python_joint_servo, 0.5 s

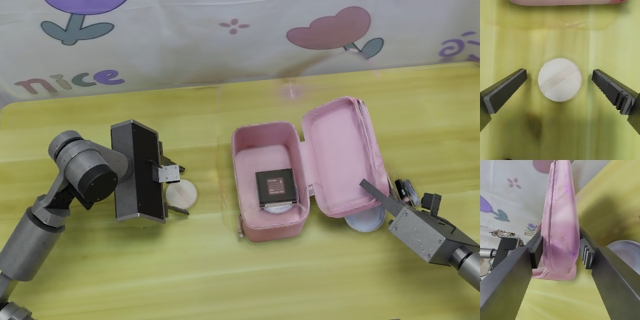R joints 65 -80 -76 -123 65 51 5, 321 -235 139, 77 51 -39, 1 -61 -79, 30. L joints -109 -96 132 -101 -27 99 38, 384 83 29, 1 -44 -90, -100 0 0, 76. Camera 49 13 1178, 31 -4 -95, -11 -99 0
right.servo_j([1.130, -1.392, -1.320, -2.152, 1.138, 0.894, 0.084])
right.gripper.move(0.030)
left.servo_j([-1.910, -1.677, 2.295, -1.765, -0.474, 1.736, 0.663])
left.gripper.move(0.076)

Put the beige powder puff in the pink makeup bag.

right.gripper.move(0.000)
left.servo_j([-1.891, -1.670, 2.296, -1.743, -0.465, 1.700, 0.681])
left.gripper.move(0.055)
